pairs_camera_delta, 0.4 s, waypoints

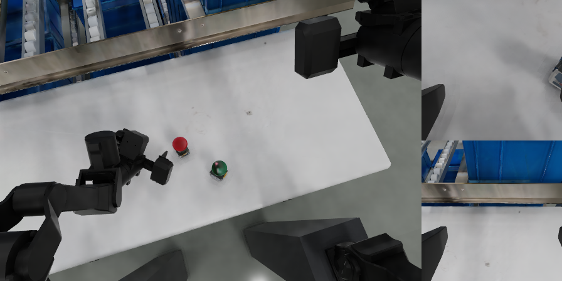R 171 -162 377, -25 -52 82, 95 -28 12, 86. L -163 19 722, 30 -38 88, 91 40 -13, 86. Camera 746, 1 -30 -95

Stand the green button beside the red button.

R: position x=-1 y=+0 z=+1 rotation rx=+0.0 ry=+0.2 rz=-0.3 | L: position x=+1 y=+3 z=+7 rotation rx=+0.1 ry=-0.2 rz=-0.6
